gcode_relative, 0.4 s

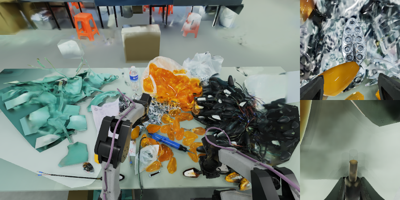R 152 -217 19, -4 2 -100, -100 -9 4, 14. L 424 142 84, 29 21 -93, 54 -84 -2, 58. Camera -62 75 827, 67 -2 -74, -2 -100 0

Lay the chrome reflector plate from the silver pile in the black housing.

T1 G91 G1 X0.0 Y0.0 Z0.0 A0.0 B0.0 C0.0 S7.0
T2 G91 G1 X12.7 Y-0.4 Z-29.7 A-0.3 B-0.4 C1.7 S57.7
